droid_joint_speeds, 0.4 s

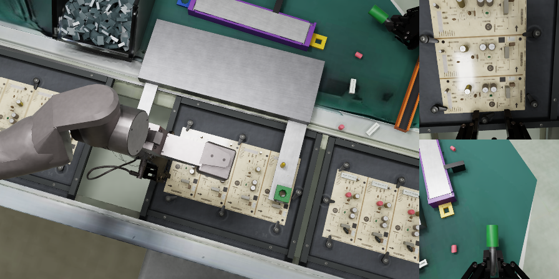R joints 59 31 -57 -51 18 20 59, 601 -151 48, 26 60 -76, 92 -39 1, 9. L joints -36 64 64 -129 7 56 -65, 257 172 3, 0 -19 -98, -100 1 0, 37. Camera 141 45 854, 20 8 -98, 27 -96 -2

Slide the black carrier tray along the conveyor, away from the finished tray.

[-0.35, 0.31, 0.19, -0.55, 0.22, -0.06, -0.17, 1.00, -0.04, 0.27, 0.04, 0.01, -0.24, -0.24, 0.17, 0.46]
